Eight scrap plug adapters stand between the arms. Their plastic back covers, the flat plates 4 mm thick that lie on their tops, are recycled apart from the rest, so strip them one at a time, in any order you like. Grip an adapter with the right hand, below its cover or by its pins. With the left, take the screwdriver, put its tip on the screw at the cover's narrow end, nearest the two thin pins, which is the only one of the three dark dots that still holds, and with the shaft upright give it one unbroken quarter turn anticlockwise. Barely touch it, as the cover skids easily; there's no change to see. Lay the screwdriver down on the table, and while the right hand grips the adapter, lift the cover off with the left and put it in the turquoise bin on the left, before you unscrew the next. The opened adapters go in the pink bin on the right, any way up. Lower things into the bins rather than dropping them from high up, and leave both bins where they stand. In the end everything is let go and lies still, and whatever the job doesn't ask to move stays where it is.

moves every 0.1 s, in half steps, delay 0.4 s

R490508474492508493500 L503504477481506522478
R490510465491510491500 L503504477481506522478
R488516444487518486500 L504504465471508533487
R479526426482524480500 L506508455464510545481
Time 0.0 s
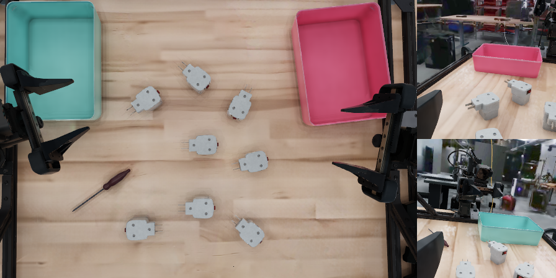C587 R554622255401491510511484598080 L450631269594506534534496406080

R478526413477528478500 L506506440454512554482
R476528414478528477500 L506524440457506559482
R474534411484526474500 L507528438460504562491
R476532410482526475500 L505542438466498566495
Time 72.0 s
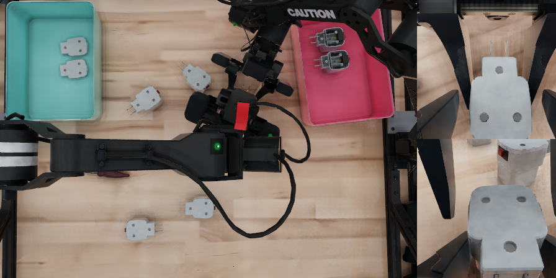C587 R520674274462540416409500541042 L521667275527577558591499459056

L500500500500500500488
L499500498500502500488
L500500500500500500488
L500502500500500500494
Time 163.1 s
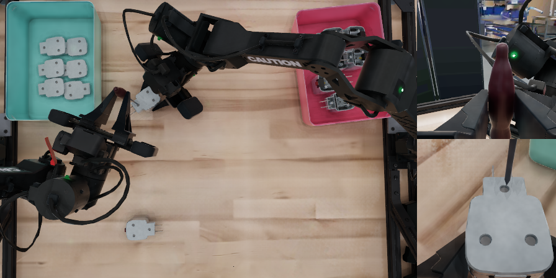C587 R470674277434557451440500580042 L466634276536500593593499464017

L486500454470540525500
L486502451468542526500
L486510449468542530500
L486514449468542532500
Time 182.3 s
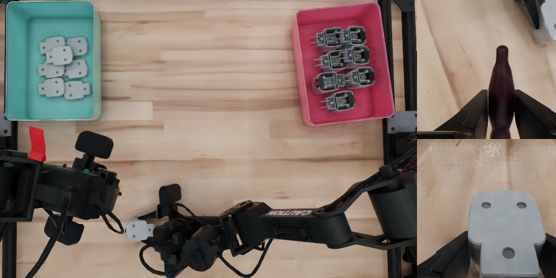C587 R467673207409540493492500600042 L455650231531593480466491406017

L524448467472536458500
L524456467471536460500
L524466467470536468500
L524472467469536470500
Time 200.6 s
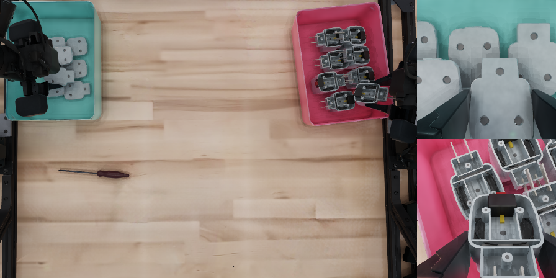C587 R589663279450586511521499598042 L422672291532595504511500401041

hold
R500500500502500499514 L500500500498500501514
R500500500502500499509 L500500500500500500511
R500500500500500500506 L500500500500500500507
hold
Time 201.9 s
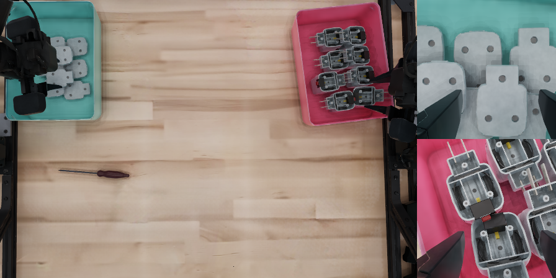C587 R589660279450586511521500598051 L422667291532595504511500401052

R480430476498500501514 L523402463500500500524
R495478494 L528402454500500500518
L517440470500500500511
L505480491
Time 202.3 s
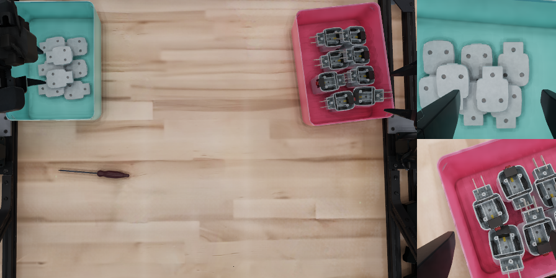C587 R586638275451587510521500598071 L423649289532595503511499401058

hold
hold
hold
hold
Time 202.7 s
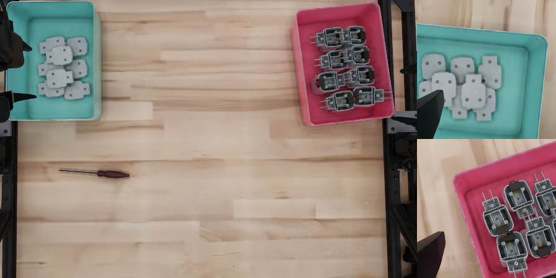C587 R585632274450586511521500598078 L427634283531595503511499401078

hold
hold
hold
hold
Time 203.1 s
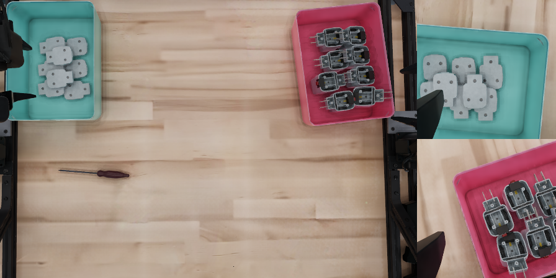C587 R585632273450586511521500598078 L427634283531595503511500401078

hold
hold
hold
hold
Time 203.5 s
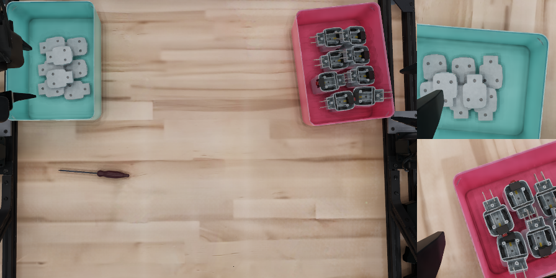C587 R585632273450586511521500598078 L427634283531595503511499401078

hold
hold
hold
hold
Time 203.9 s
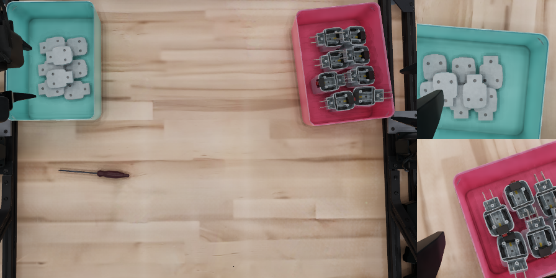C587 R585632273450586511521500598078 L427634283531595503511500401078

done
